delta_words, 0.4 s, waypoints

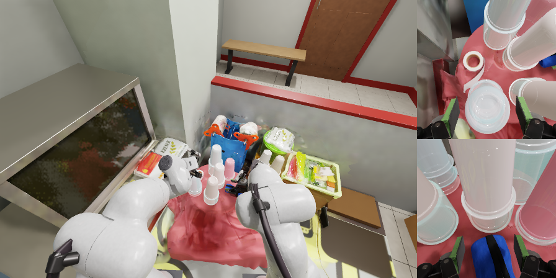R 144 1045 575, -69 57 45, 55 0 83, 71. L -79 901 579, 28 86 42, 86 -4 -50, 78. Camera 1111, 1 73 69, 100 -1 0

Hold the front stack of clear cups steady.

R right 1 near 1 tipaway 0 close 1 L up 9 near 1 tipaway 0 open 10
